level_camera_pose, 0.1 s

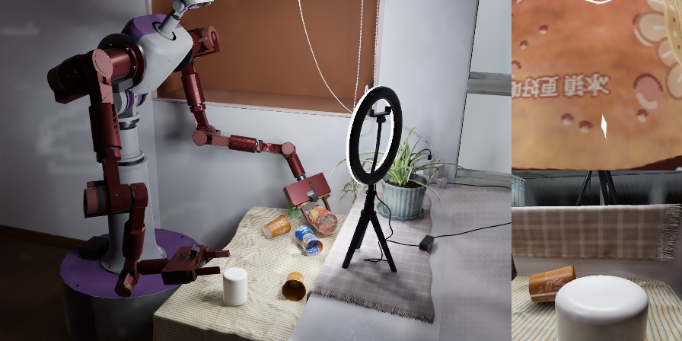R -104 825 1470, 95 -21 -24, -24 0 -97, 92. L 242 894 1926, 39 77 -51, -90 22 -37, 84. Camera 957, 0 34 94, 100 0 0
R474706618595479476476500403092 L560724731539577449410522463084

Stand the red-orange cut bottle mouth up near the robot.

R474707618595479477476500403092 L560720731539577449410522463082
